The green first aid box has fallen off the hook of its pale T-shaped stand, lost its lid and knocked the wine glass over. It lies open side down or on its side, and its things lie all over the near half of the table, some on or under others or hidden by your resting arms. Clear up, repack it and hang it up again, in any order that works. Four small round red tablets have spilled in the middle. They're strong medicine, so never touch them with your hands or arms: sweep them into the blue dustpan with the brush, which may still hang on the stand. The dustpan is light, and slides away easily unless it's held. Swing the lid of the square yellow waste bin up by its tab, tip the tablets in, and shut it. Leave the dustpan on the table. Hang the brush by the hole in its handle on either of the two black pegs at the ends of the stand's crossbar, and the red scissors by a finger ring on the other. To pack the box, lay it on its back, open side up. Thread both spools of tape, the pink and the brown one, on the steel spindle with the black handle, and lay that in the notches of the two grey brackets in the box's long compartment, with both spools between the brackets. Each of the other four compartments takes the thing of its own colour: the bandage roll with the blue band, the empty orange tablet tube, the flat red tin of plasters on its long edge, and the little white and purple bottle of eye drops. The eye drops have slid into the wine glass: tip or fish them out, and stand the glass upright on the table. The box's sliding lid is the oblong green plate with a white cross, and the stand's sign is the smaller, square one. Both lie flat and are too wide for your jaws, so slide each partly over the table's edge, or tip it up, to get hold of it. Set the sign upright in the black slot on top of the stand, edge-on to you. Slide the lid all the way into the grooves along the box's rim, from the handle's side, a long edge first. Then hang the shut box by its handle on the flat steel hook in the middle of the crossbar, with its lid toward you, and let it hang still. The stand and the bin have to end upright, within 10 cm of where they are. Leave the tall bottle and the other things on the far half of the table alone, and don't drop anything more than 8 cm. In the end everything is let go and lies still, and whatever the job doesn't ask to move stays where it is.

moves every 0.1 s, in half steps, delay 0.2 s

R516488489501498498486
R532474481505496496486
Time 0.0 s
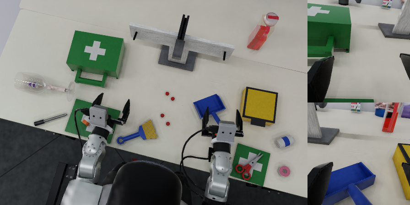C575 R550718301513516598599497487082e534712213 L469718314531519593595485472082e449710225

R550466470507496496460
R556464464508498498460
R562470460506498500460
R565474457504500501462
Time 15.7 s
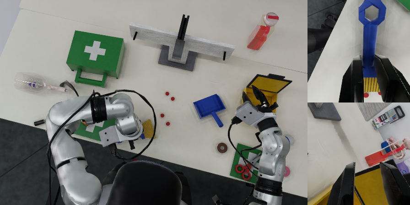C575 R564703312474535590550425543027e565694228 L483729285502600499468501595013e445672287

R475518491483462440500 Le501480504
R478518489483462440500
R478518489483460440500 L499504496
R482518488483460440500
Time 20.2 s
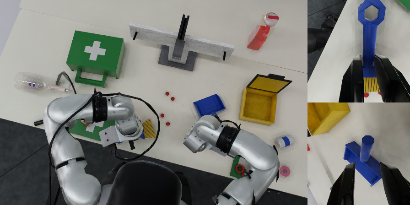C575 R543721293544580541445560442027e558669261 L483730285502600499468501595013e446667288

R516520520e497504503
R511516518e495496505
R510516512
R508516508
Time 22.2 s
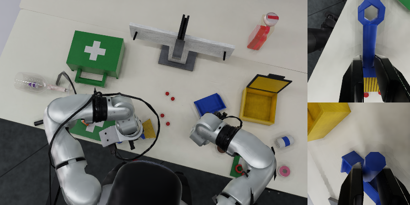C575 R548728298545579541445561443014e557670261 L483729285502600500467501594013e445666288

R496478501505518511490 L518490503487466489490
R497490503505518511490 L518488505484464488490
R500490506507520510490 L519488507484462486490
R500492506507520510490 L519488507484462486490
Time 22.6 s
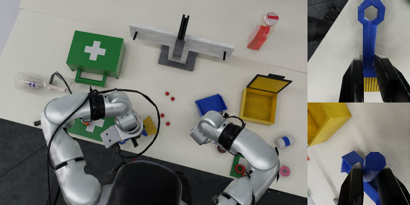C575 R548725297544581538437558448014e558668261 L485728286508600494451509587013e444666287

R500492506507520510490 L522490504482462486490
R500494506507520510490 L522490504482462486490
R499494504505520511490 L520490505482462486490
R501494504505520511490 L519490507480462487490
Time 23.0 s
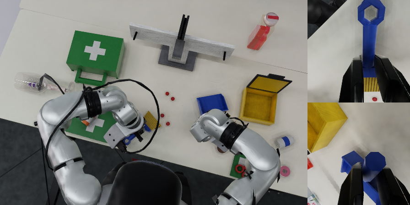C575 R548724297543583535429555457014e558668260 L488726287517598488435520573013e442665286

R501494504505520511490 L519490507479462485490
R499494504507522510490 L519490507479462485490
R499494502507522510490 L519490507480462487490
R499492504505524511490 L522488511479464485490
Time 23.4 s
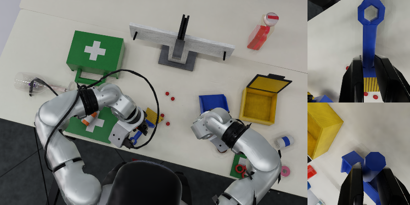C575 R548724297542585531420551468014e559668260 L491725289528594483421533552013e441666286

R499492504505524511490 L520490511478464488490
R499492504505524511490 L518490512478464488490
R497492505507524510490 L518490512477464486490
R499492504505524511490 L518490512475464486490
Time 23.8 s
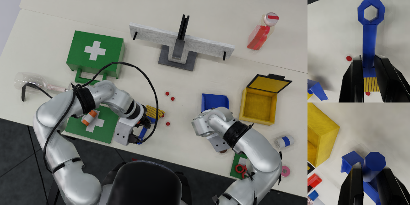C575 R547724297541587527414547478014e559668260 L494723291537591480416542534013e440667285

R497492503505526511490 L518488514475464486490
R499492504505526511490 L518488514475464486490
R499492504505526511490e501484502 L518488514475464486490
R499492504505526509490e501482502 L517488516475464486490
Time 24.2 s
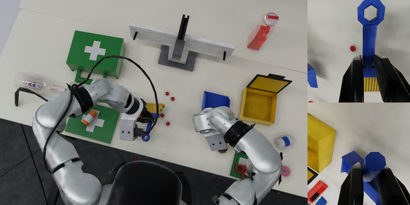C575 R547723297539589523410542491014e559668260 L497722293548585478414551510013e439668285

R501494502505526509490 L517486518475464486490
R498498499503526510490 L516486519473466485490
R499494502503526510490 L516486520473466485490
R499492502503526512490 L514486521473466485490
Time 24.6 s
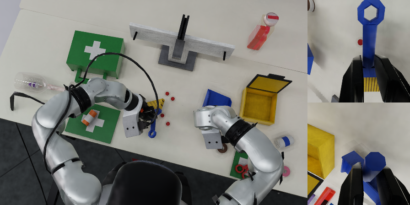C575 R547723297537591519407537505014e559666260 L499720296558579477418556486013e438669284

R497492503505526511490 L517486518473468485490
R495492504505526511490e498484501 L516488519473468485490
R497490505505526509490e497480503 L514488521471468485490e497522497
R499492502503526510490 L514488521471468485490
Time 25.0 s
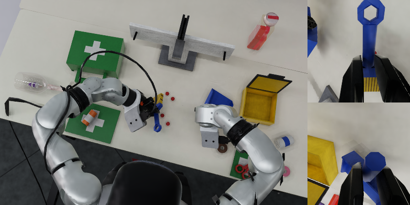C575 R546722297534593515407531519014e559666259 L501719299567571478427558463013e438671284

R499496498501526510490 L517482524472470483490
R499492502503526510490 L518480526474470482490
R499492504503528510490 L515484525472470483490
R497490505503528510490 L513484525470470483490
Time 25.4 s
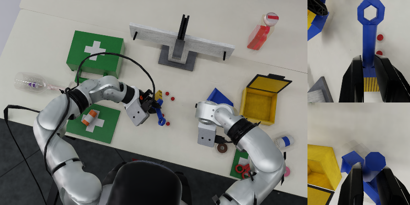C575 R546721297531594511409526532014e559664260 L503718302576562480440555442013e438674283

R497490505503528510490e498484501 L513486525470472483490
R495490504503526510490e497482503 L513488523470472483490
R499492502503526510490 L511488524470472483490
R500496500501526510490 L511490524470472481490
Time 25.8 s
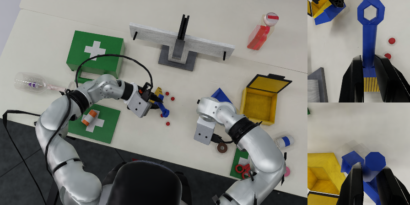C575 R545720298527596508413521545014e559663260 L505717306583554484455547425013e438676283

R499492504503526510490 L511490526470472481490
R497490505503526510490 L509492525470472481490
R495488505503528510490 L507492525470472481490
R497488505503528510490e496484501 L506494523468474482490
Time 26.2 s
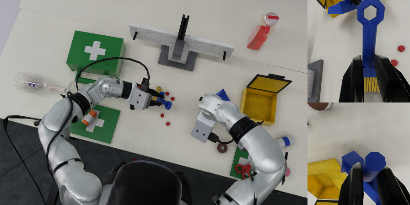C575 R544720297523597504420517557014e559662260 L506717310589544489471536411013e439679283

R497490505501528510490e496482501 L507494525470474481490
R499492502500526508490 L505496524470474483490
R498494501500526508490 L504498522472476483490
R497490503503526510490 L503496520475478484490
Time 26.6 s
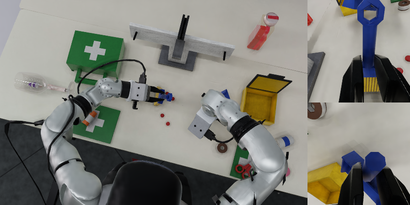C575 R544719298518598500429513569014e559661260 L507717313594535495487521403013e440682282

R497488505501526510490 L505494517477480486490
R496486507501526510490 L502492516480482487490
R495488505501526510490 L503490512482482486490
R495488505501526510490e496484501 L503486510482484486490
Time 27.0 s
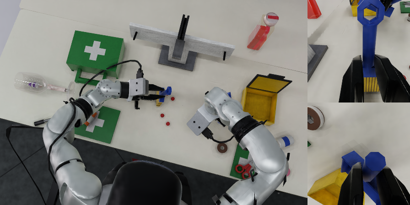C575 R544718298513599498439510579014e559660260 L507718315596529502500508400013e440684281

R495488505501526510490e496484501 L503484510482486486490
R499490504500526508490 L501488510489490491490
R499492502501526510490 L500492506494494493490
R497490505501526510490 L501494504
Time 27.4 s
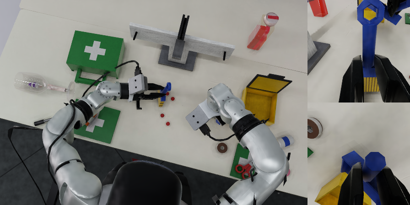C575 R543717298507600495450508586014e559659260 L507717317597524507508498400013e439685280

R498488507501528510490 L501494502
R496488507501526510490 L501494502
R496488507501526510490 L501494502
R496486507501526510490 L501494502
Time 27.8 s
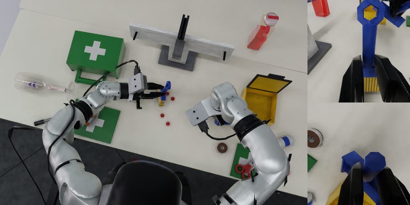C575 R543716298501600495463506593014e559659259 L507717317597524508508498400013e439685280

R498486507501526510490e498486499
R498486507501526510490e498486499
R500488506501526510490
R499490504501528510490
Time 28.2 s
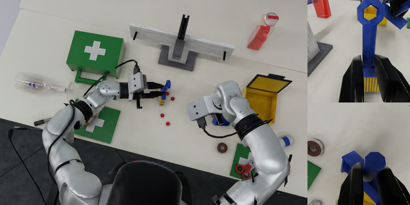C575 R542714299495600494476505597014e559658259 L507716317597523508509497400013e439685280

R500486506501528510490
R496484509501526510490
R496484509501524510490
R498486509501526510490
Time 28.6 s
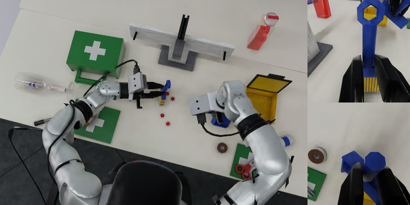C575 R542714299489599494491505599014e559657259 L507716317597522508509497400013e439685280

R496486509501526510490
R498484509501526512490
R498484509501526512490
R498484509501526512490
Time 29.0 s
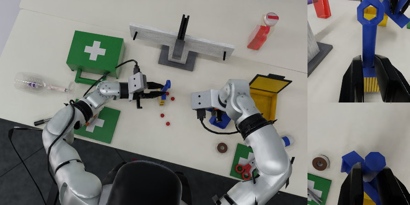C575 R542712299482598496507506600014e559657259 L507716317597522508509497400013e439685280

R497484511501526512490
R499484511501526512490
R499484511501526512490
R500488508502518508490
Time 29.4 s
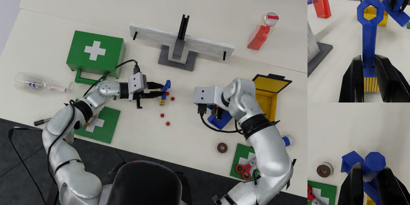C575 R541711300476597498519507598014e560657258 L507716317597522508509497400013e439685280

R500490506503510503490
R500492506
R499492504
R499492504
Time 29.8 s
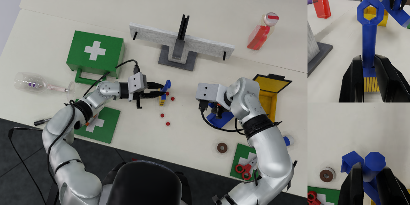C575 R542710301474596499526508596014e560657258 L507716317597522508509497400013e439685280

R497492505
R499494504
R499496504
R501496502
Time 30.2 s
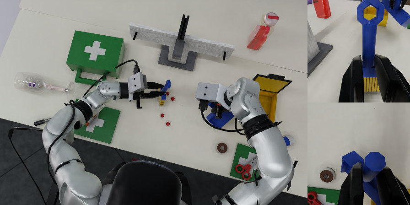C575 R541710301473596500526507596014e560657258 L507716317597522508509497400013e439685280

hold
hold
hold
hold
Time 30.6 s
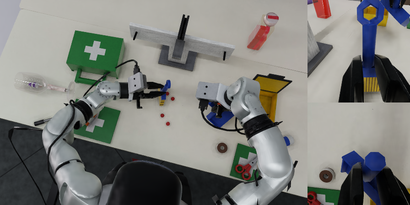C575 R541709301473596501526506596014e560657258 L507716317597522508509497400013e439685280

R501498502499508504490
R499494504498516509490
R500492506497522511490
R502492506497524511490
R502492506499524511490
R502492506499524511490
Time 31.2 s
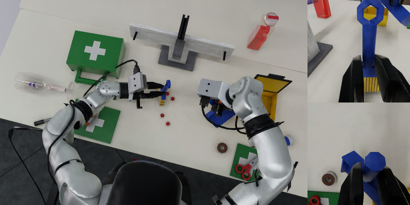C575 R541707302469595503536509593014e560657257 L507716317597522508509497400013e439685280

R502492506499524513490
R500492506499524513490
R502492506499524513490
R502492506499524513490
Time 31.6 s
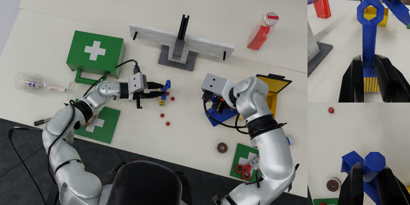C575 R542706303463593508547511587014e561657257 L507716317597522508509497400013e439685280

R502492508499526513490
R502490508499524513490
R502490508499524513490
R502490508499524513490
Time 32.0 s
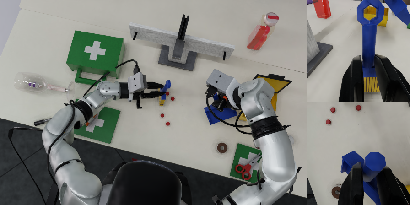C575 R542704305458590515560515579014e562657256 L507716317597522508509497400013e439685280

R502490508499524513490
R502488508499524513490
R505488509499524513490
R505488509499524513490
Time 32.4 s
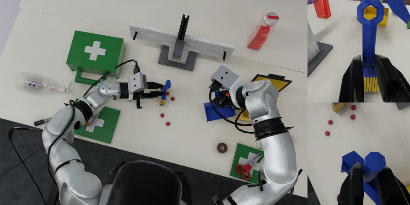C575 R542702306455587521568518571014e562657255 L507716317597522508509497400013e439685280

R505490509500524515490
R505488509500524515490
R503488510500522515490
R503486510500522515490
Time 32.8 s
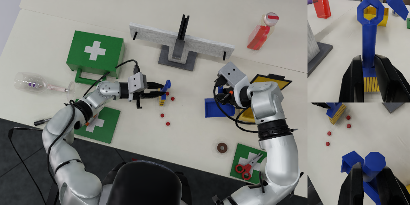C575 R543699308452583528576523561014e563657255 L507716317597522508509497400013e439685280

R505488509500522515490
R507486510500522515490
R507486510500522515490
R507486510500522515490
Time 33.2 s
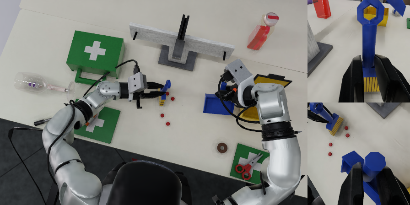C575 R544696310450579536582529550014e563657254 L507716317597522508509497400013e439685280

R507486510502522514490
R507484510502522516490
R507484510502522516490
R505484511502522516490
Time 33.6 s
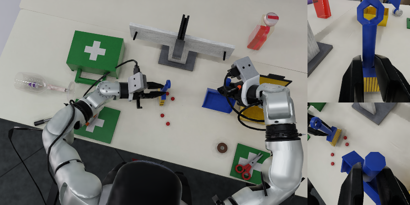C575 R546694312449575543585534540014e564657253 L507716317597522508509497400013e439685280

R506484513502522516490
R506482513502520516490
R508482512502520516490
R508484512502520516490
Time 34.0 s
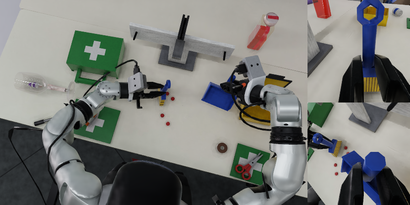C575 R547691314450570551586541530014e565658252 L507716317597522508509497400013e439685280

R510484512503520518490
R508482512503520518490
R510482514503520518490
R508484514503520518490
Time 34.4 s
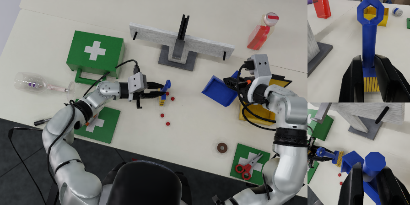C575 R549689317451564559586548520014e565659252 L507716317597522508509497400013e439685280

R510486514503520518490
R508486514505520517490
R509484516505520517490e502528501
R509484516505520517490e501532502
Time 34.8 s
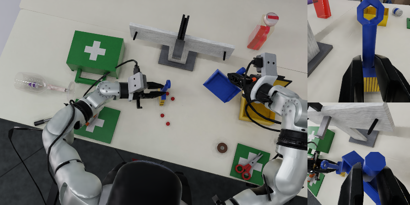C575 R551687319453559566583555510014e566661251 L507716317597522508509497400013e439685280

R507484517505518517490
R513486515506520515490
R502496516505518517490
R499500517503518518490
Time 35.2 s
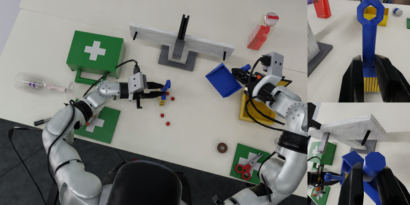C575 R554686321457554572578562500014e566665251 L507716317597522508509497400013e439685280

R492510515500518516490
R489520513497518518490e490554507
R486530508494516516490
R488536508493516512490
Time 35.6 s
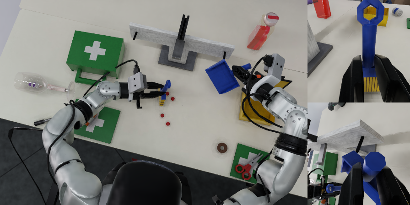C575 R553690324461552576571569489014e565672251 L507716317597522508509497400013e439685280

R484542502491514511490
R480544502489512511490
R479542500488510510490
R479542500488510508490
